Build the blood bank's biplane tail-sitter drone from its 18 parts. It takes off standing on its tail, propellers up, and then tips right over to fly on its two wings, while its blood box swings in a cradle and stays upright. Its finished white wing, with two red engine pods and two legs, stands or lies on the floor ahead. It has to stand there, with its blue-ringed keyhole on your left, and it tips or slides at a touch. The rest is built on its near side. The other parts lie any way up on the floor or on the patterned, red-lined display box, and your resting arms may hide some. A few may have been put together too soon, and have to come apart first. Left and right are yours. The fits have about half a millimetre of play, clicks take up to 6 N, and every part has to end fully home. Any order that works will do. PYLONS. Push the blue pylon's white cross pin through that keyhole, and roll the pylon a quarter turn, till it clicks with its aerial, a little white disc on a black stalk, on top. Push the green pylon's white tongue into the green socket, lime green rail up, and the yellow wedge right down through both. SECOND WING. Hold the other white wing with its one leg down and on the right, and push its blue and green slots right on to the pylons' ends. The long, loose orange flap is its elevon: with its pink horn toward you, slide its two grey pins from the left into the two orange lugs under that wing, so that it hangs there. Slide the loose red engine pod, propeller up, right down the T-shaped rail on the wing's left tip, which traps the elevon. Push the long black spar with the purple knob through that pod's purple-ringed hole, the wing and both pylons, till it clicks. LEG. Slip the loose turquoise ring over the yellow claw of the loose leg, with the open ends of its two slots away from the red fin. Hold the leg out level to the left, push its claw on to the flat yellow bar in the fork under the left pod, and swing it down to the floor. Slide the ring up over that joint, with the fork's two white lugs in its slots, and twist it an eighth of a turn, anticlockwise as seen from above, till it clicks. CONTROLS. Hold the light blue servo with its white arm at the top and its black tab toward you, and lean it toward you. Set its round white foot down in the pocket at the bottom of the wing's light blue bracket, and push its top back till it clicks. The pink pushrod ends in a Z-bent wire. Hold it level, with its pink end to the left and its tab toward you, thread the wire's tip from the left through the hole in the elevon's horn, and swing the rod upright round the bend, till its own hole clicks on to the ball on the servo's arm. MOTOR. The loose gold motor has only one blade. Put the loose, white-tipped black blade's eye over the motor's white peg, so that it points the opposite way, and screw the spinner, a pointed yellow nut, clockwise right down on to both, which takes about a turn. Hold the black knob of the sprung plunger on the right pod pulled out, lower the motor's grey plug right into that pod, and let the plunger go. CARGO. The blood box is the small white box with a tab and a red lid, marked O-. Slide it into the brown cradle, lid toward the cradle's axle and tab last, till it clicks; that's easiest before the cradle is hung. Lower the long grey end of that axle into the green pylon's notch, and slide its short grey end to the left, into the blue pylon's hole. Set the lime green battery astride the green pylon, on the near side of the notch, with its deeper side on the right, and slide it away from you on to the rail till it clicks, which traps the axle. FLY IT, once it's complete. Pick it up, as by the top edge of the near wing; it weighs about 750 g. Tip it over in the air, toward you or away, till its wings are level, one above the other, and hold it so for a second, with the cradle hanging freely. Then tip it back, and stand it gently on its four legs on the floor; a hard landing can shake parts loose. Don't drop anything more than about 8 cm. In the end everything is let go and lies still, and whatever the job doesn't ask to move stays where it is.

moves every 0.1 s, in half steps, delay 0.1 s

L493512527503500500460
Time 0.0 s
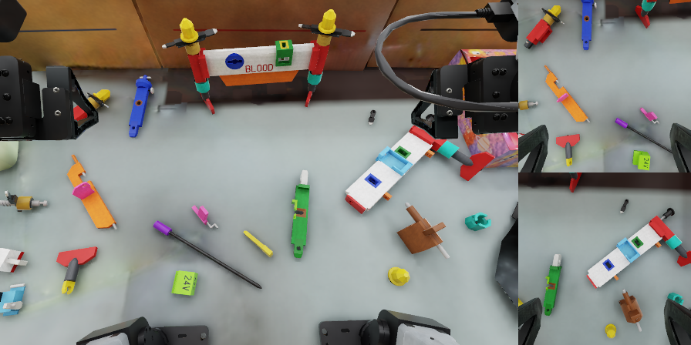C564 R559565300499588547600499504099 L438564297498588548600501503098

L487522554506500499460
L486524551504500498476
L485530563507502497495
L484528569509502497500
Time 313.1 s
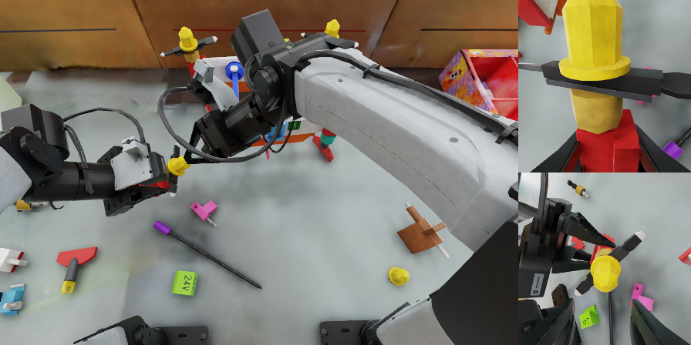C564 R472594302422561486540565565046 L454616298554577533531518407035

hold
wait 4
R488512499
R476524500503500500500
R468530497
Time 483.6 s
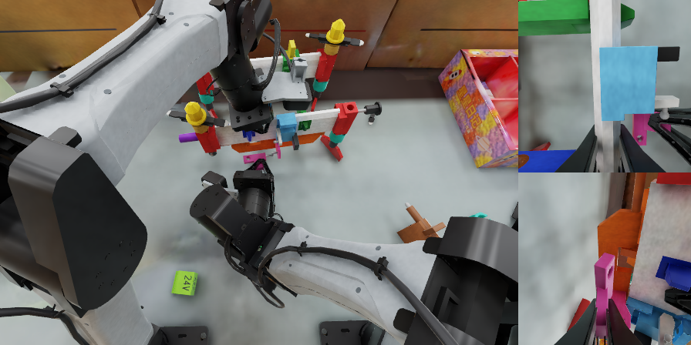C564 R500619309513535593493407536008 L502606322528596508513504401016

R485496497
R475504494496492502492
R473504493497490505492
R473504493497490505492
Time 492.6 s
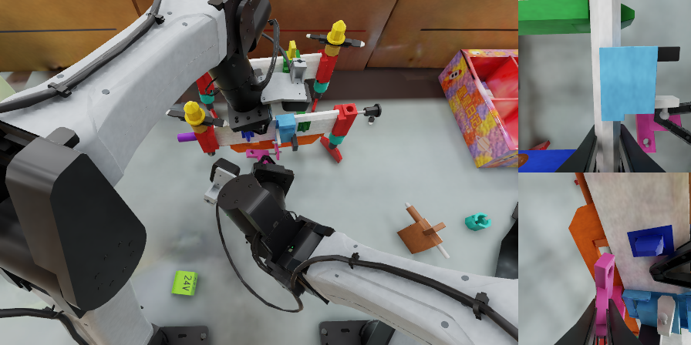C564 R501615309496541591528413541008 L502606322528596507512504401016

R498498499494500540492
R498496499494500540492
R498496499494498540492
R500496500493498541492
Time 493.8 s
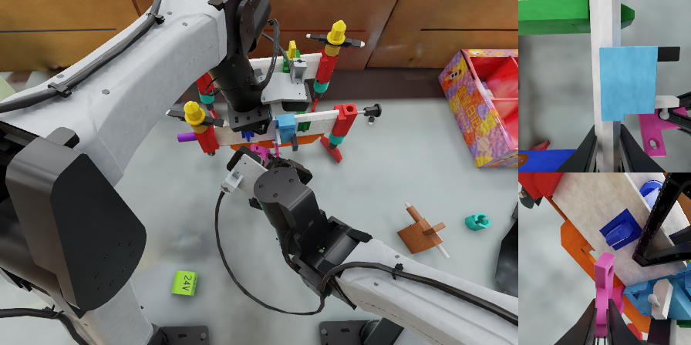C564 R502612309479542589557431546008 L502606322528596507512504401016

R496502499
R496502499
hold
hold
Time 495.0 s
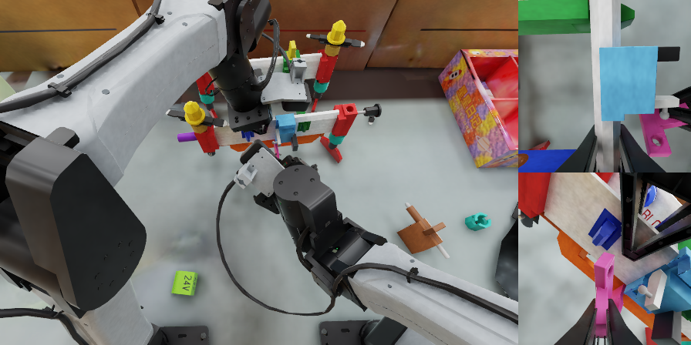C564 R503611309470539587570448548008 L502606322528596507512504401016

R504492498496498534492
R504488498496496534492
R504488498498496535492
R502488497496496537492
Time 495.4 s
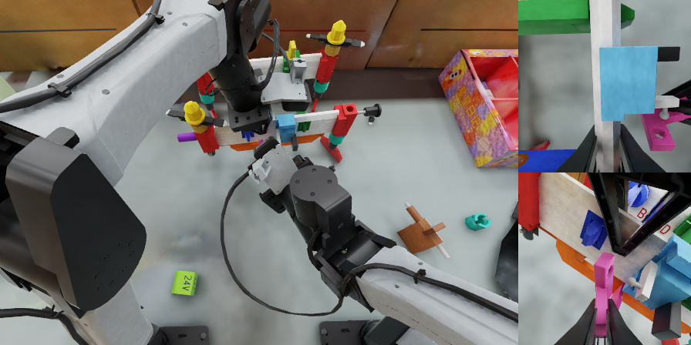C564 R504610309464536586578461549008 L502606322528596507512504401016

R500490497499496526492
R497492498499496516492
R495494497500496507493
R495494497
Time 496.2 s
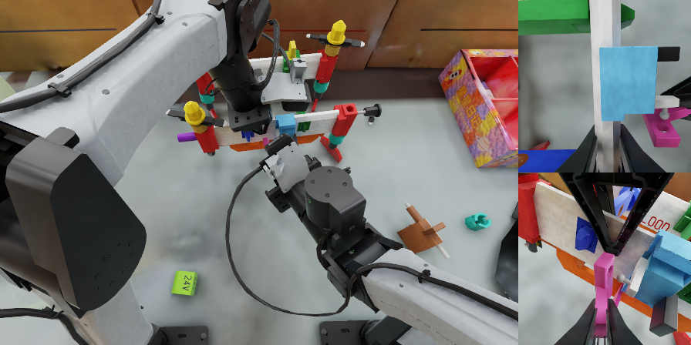C564 R505609309459532585582472550008 L502606322528596507512504401016

R497498498
hold
hold
hold
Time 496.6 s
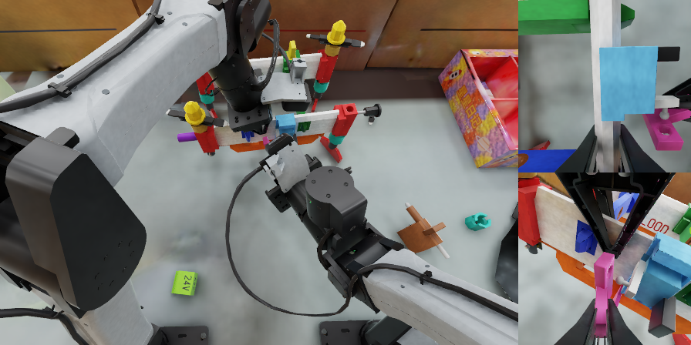C564 R505608309458532585582473550008 L502606322528596507512504401016

R501502498499500504493
R503504500499500512493
R504506501499500516492
R504510498496498517492
R503512500496498517492
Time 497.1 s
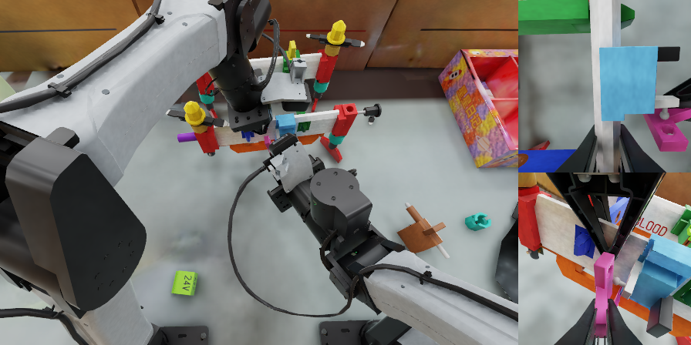C564 R505607309456529585583477551008 L502606322528596507513504401016

R503512500497498515492
R502512501495500514492
R502508501495500514492
R502506501495500514492
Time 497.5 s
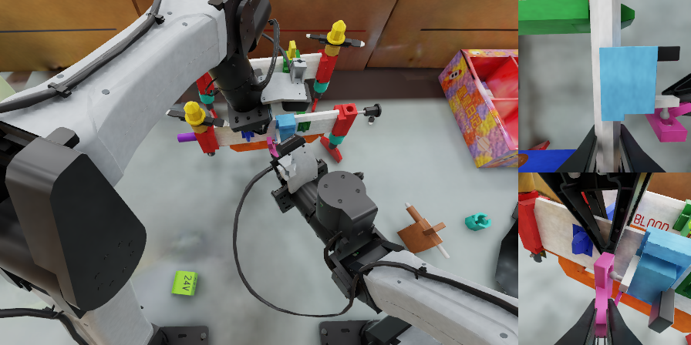C564 R506608309453526585584484551008 L502606322528596507513504401016

R503506500496500517492
R503506500496500517492
R503508500496500517492
R502508501495498514492
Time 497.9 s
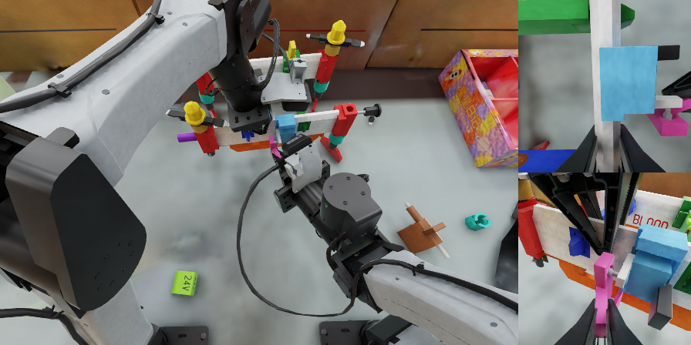C564 R506608309451523584585491552008 L502606322528596507513504401016

R503508502495498514492
R503508502496500512492
R504508501496500512492
R503508500497500508493
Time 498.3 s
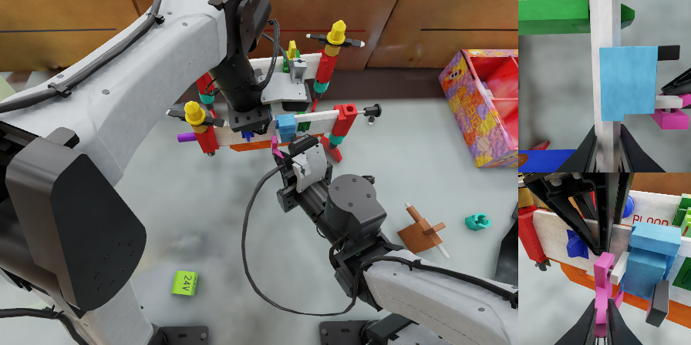C564 R507608309449521584585496553008 L502606322528596507512504401016

R502506501
R500508500
R500508500
R500508500
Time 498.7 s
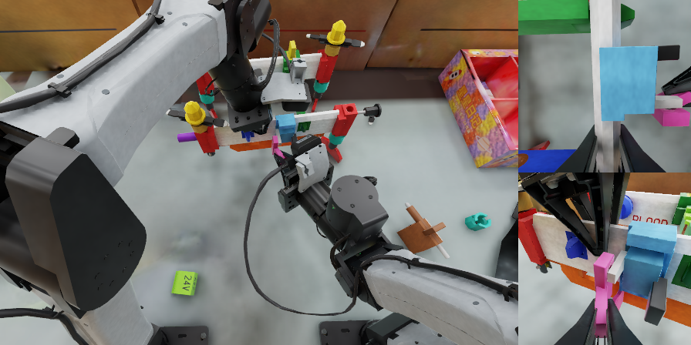C564 R507608309449520584585499553008 L502606322528596507512504401016

R502508501
R500506500
R500506500
R500506500
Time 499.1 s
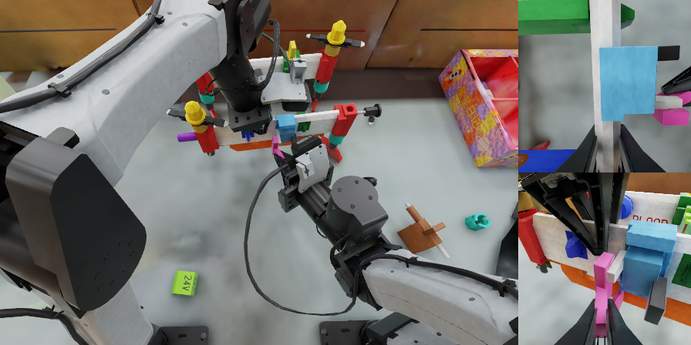C564 R507608309448519584585500553008 L502606322528596507512504401016

R502506501
R500504500
hold
hold
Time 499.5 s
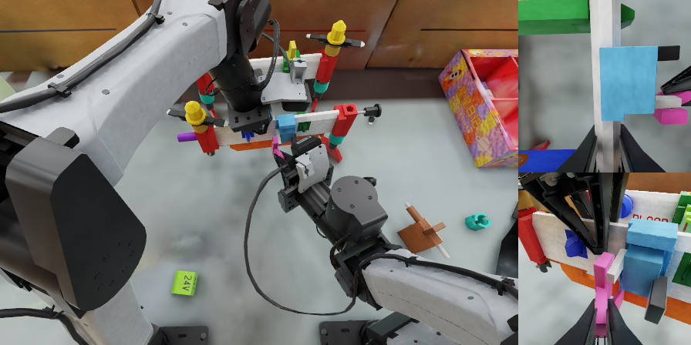C564 R507608309449519583585500553008 L502606322528596507512504401016

hold
hold
hold
hold
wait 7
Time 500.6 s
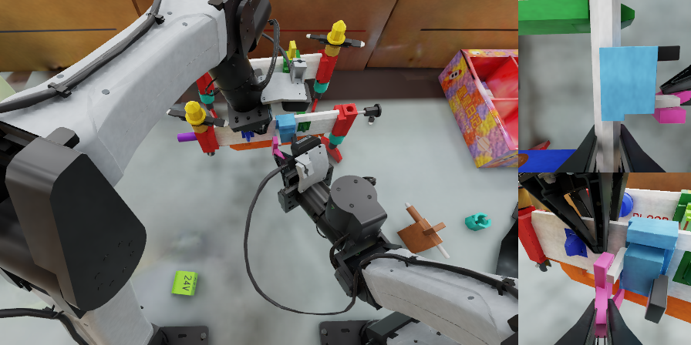C564 R507608309449520583585500553008 L502606322528596507512504401016

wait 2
R502500501500502500520
R502500501500502500520
R502498501500502500516
R502488504
R502484504506502502500
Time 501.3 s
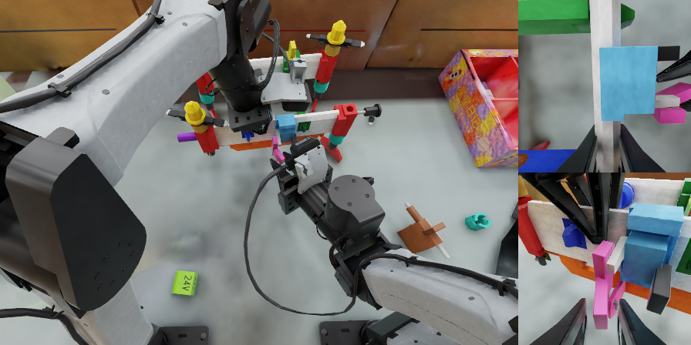C564 R508610309449524583585501552027 L502606322528596507512504401016

R502484504509502501500
R500486503506500502500
R500488503
R500492503
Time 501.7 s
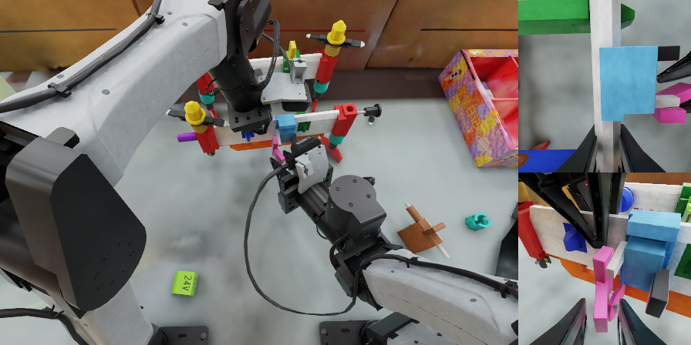C564 R508609309449522583585501552027 L502606322528596507512504401016

R499494502
R499494502
hold
hold
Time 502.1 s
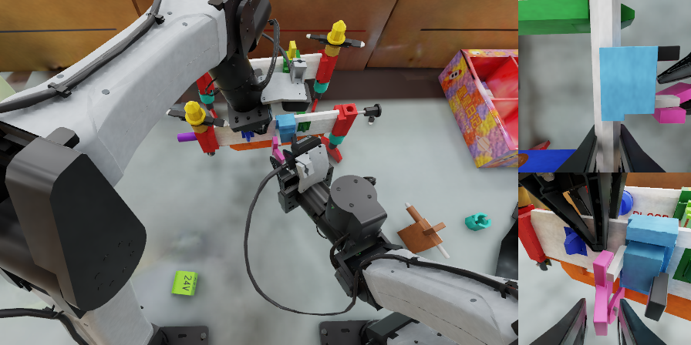C564 R508609309449521583585501552027 L502606322528596507512504401016

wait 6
L500500500500500500524
L500500500500500500524
L500500500500500500519
hold
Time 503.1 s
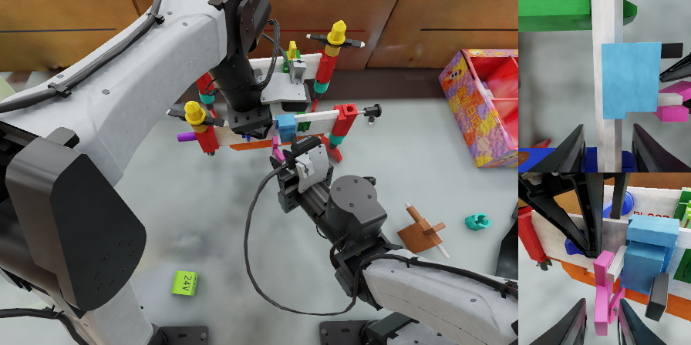C564 R507609309448521583585501553027 L501606322526596508513504401038

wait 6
R506498492 L498492499
R510496482 L494484498
R517496473 L491468499
R521508463 L486452500
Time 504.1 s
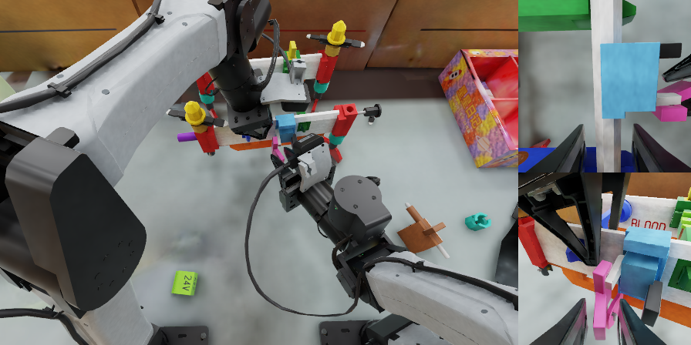C564 R508605308448517584585500552027 L501605322527596507512504401038

R522520462491500496500 L480436498
R519526462489500495500 L475432490
R519530462489500495500 L468426480499500502540
R519532462487500494500 L461422473497498500540
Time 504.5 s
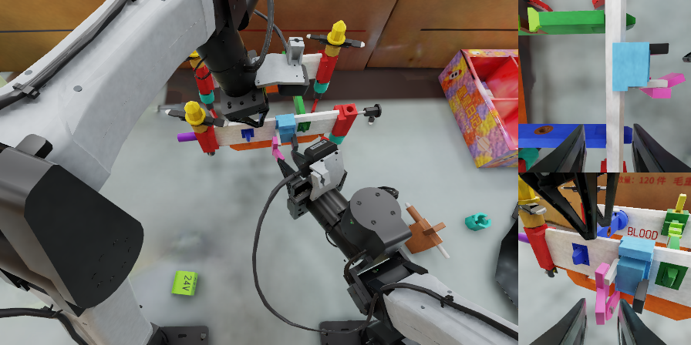C564 R511602304448515584585500552027 L499596323528596510513506401048

R514534473486500495500 L468444473497498500538
R513532475486500495500 L459448464500496500519
R516538474485500494500 L452452457500494500510
R513536478486500495500 L458464463
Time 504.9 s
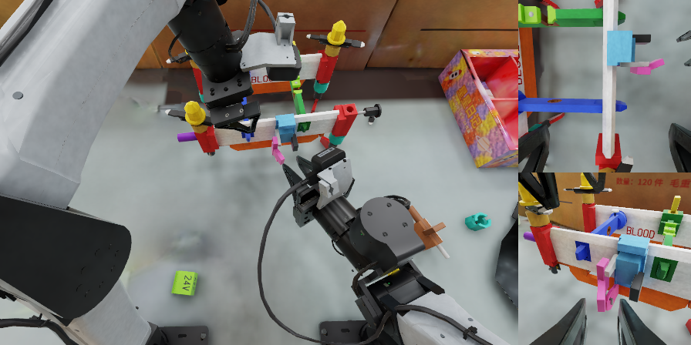C564 R513601300449515585585500552027 L494586320528595512516508402096

R528540505481510492500 L454464461500494500500
R544548535472520491500 L457470457499494502500
R543542540474520492500 L461478461
R547526548477522494500 L458470456500494500500
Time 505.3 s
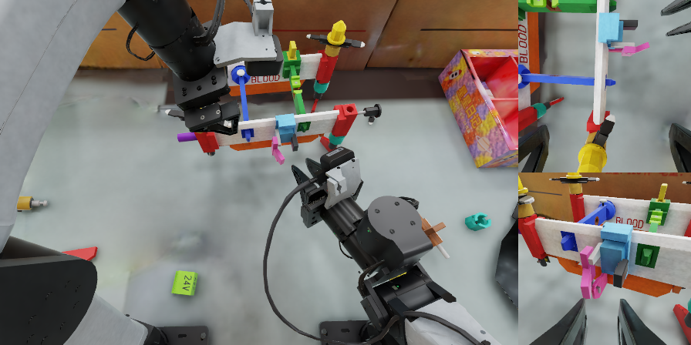C564 R518603302454521586589501546027 L488579314528595515520510403097

R553528549477524494500 L454468451502492501500
R546522542482522495500 L459478457500494500500
R541524536482520495500 L458474451502492501500
R539524527482518497500 L456474447500492500500
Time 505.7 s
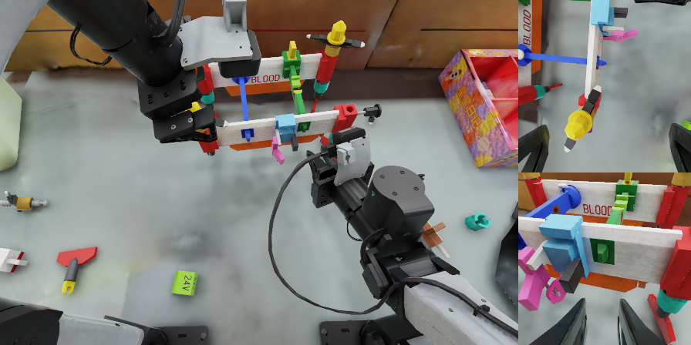C564 R525606311465530589593502536027 L481573307527594519524513404097

R536522522485516497500 L464484458499494502500
R522518513490510498500 L453498472499488502500
R508516503491506499500 L445516484496482502500
R504514501493504500500 L430538502492472501500
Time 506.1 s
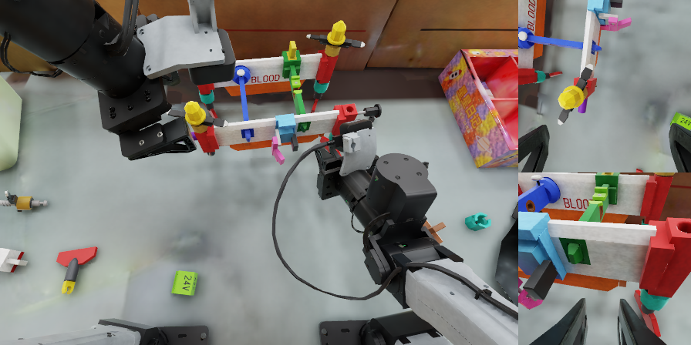C564 R529607314470534589595502531027 L474569300526594523530515406097

R503512502494504498500 L426546519493468503500
R503510502 L447536524496476502500
R503508502 L447538524499474502500
R502506501 L438540523499470502500
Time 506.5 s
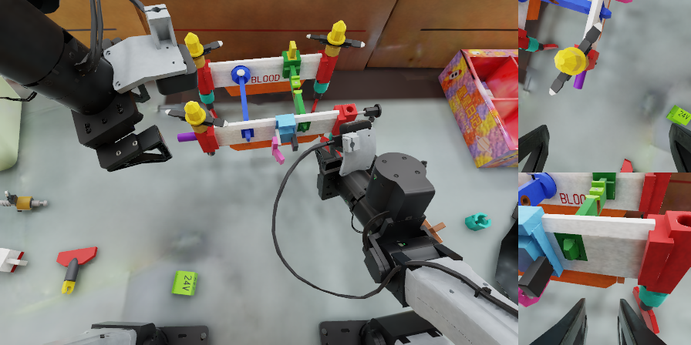C564 R530608314472536589596502529027 L464575301523595522543510410097

L444538517498472503500
L440538516499470504500
L436540514500468503500
L442534510500472503500
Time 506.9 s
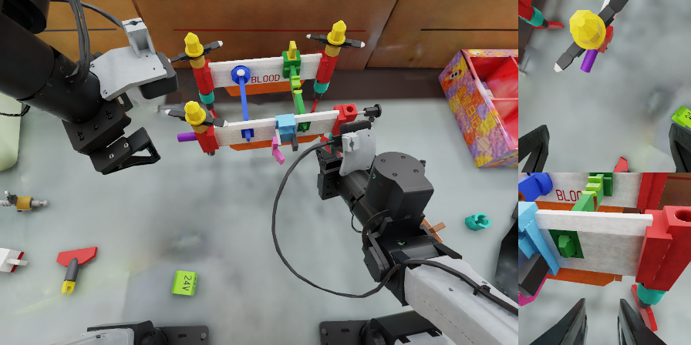C564 R530609314473537589596502528027 L456581302520595522555508417097

L435538509499470504500
L434540507499470504500
L442536503498474503500
L437540500498470503500
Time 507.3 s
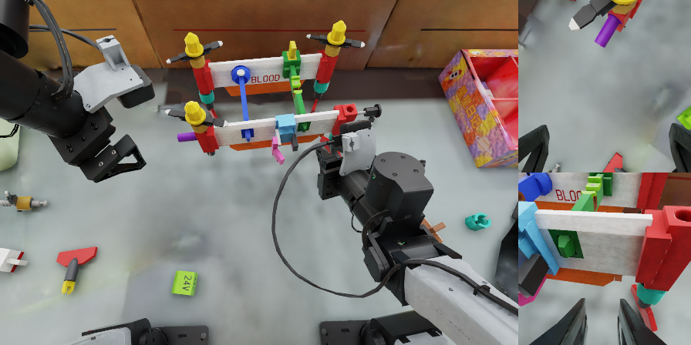C564 R530609314473537589596502528027 L447587301517596523567506426097

L435544496498468503500
L443538494498472503500
L440540492498472503500
L436542490499470504500
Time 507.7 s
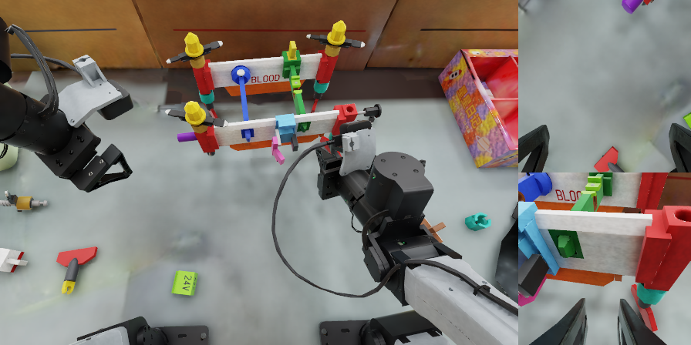C564 R530609314473537589596502528027 L439593300514596523577504436097

L445538488498474503500
L444540483498470503500
L441544480499468504500
L448538481498472503500
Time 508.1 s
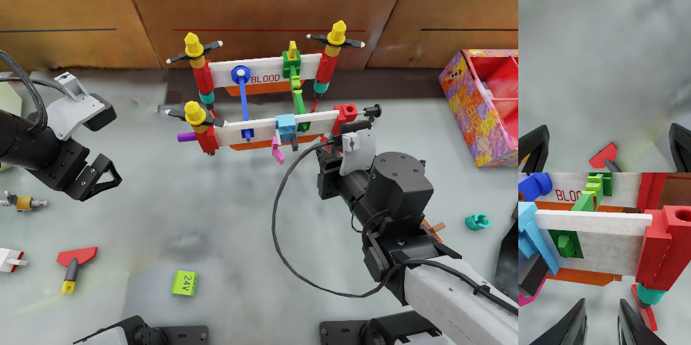C564 R530609314473537589596502528027 L431599297511597523585503448097

L446540477498472503500
L442544474498470503500
L452540474498474503500
L451542468496470502500
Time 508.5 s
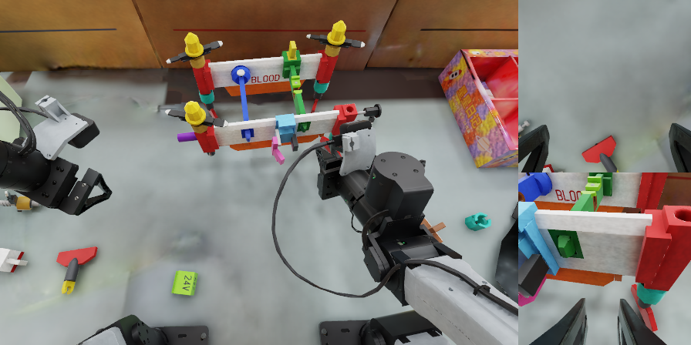C564 R530609314473537589596502528027 L424606292508597523592502461097

L451544466498468503500
L456538469498472503500
L458542463495470504500
L455546459497468505500
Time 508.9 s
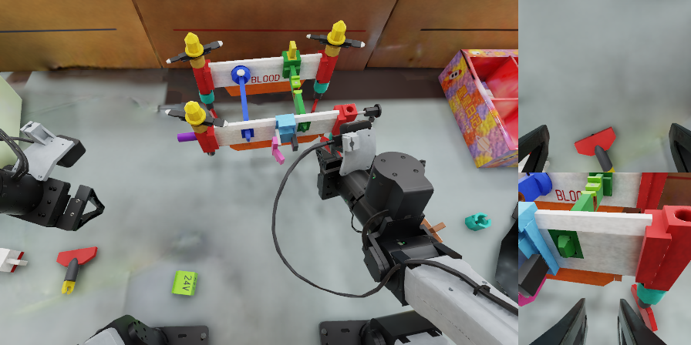C564 R530609314473537589596502528027 L418612286506597522597500474097

L460540463496472502500
L460544455496470502500
L462544456496470502500
L471542458496472502500
